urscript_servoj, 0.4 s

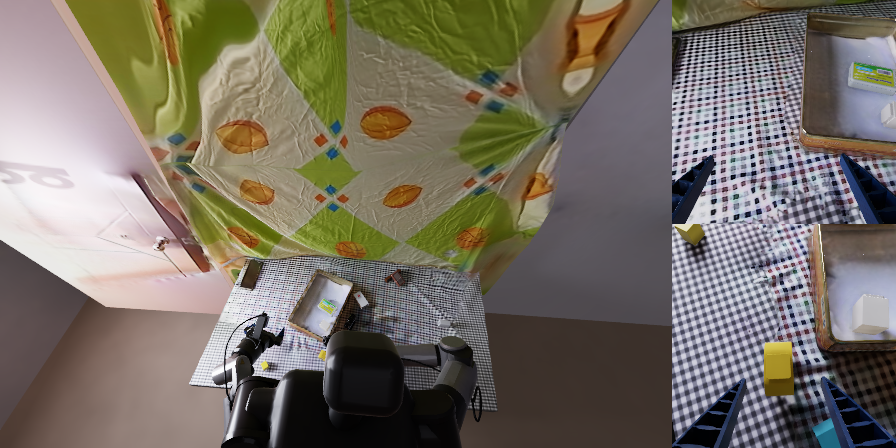R joints -52 -43 83 -119 153 -49 121, 253 48 87, 20 53 -82, 94 -35 0, 62. L joints 22 10 21 -121 -124 -54 -47, 337 312 125, 78 -21 -59, -24 -97 2, 101. Camera -62 17 1338, 63 4 -78, 7 -100 1
servoj([-0.9016, -0.7530, 1.4483, -2.0799, 2.6693, -0.8627, 2.1190]) # right
rq_move(99) # right
servoj([0.3849, 0.1788, 0.3611, -2.1147, -2.1664, -0.9456, -0.8209]) # left
rq_move(0) # left

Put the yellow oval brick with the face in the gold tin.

servoj([-0.8870, -0.7323, 1.4509, -2.0547, 2.6845, -0.8547, 2.1095]) # right
rq_move(97) # right
